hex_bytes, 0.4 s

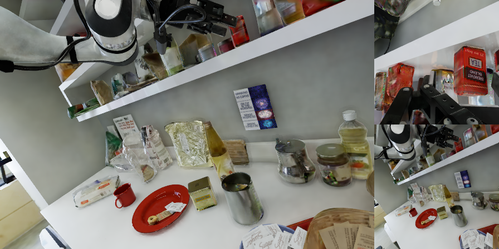R 141 -63 521, 79 60 12, -16 1 99, 73. Camera 477, -10 25 96, 93 37 0

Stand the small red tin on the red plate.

80780284E7F180480A28E
